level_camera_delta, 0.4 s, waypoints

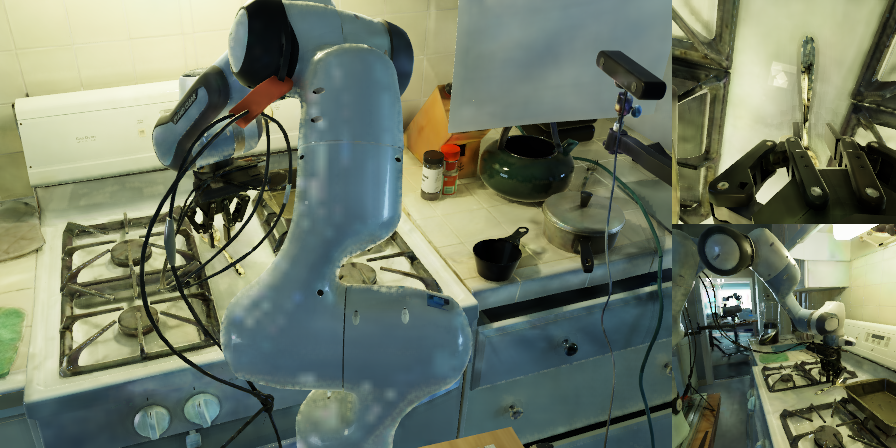R -232 747 1117, -1 100 -3, -86 -2 -52, 32. Camera 769, 0 54 84, 100 0 0

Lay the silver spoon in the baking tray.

R503525503503500499496
